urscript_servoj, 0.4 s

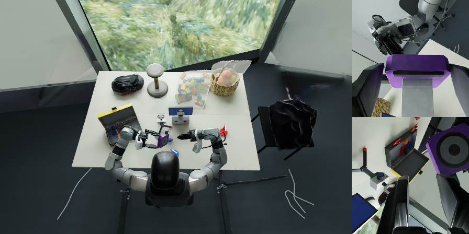R joints -54 -50 8 3 21 -70 90, 237 -58 254, 6 88 -48, -36 47 81, 28. L joints -40 64 -17 -7 -54 -32 -77, 200 58 278, -23 -97 -7, -58 20 -79, 68. Camera -144 -41 1193, 47 1 -88, 1 -100 0
servoj([-0.9432, -0.8645, 0.1328, 0.0451, 0.3660, -1.2205, 1.5723]) # right
rq_move(170) # right
servoj([-0.7065, 1.1153, -0.3023, -0.1244, -0.9509, -0.5556, -1.3466]) # left
rq_move(48) # left

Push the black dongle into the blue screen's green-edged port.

servoj([-1.1170, -0.9891, 0.1188, -0.0775, 0.1522, -1.5037, 1.5158]) # right
rq_move(166) # right
servoj([-0.9951, 0.8883, -0.4264, 0.0209, -0.5423, -0.8184, -1.4807]) # left
rq_move(173) # left
